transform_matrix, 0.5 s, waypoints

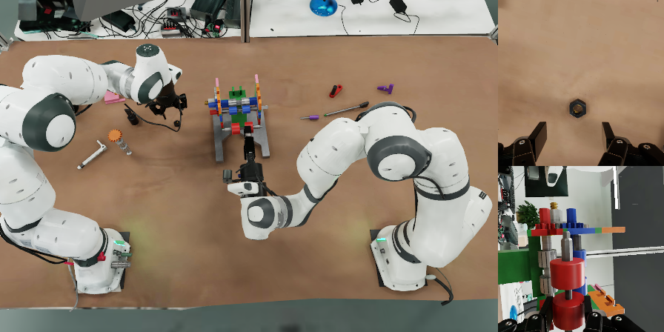R 343 5 250, 96 9 26, -26 -4 97, 38. L 519 306 78, -1 0 -100, 27 -96 0, 60. Camera -177 3 1172, 39 0 -92, -1 -100 0
right matrix: -0.095 -0.256 0.962 0.343 0.995 -0.035 0.089 0.005 0.011 0.966 0.258 0.250; gripper: 0.038
left matrix: 0.963 0.270 -0.010 0.519 0.270 -0.963 -0.004 0.306 -0.011 0.002 -1.000 0.078; gripper: 0.060

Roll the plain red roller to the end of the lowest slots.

right matrix: -0.087 -0.255 0.963 0.348 0.996 -0.019 0.085 0.009 -0.003 0.967 0.255 0.244; gripper: 0.000
left matrix: 0.963 0.271 -0.006 0.519 0.271 -0.963 -0.002 0.307 -0.006 0.001 -1.000 0.079
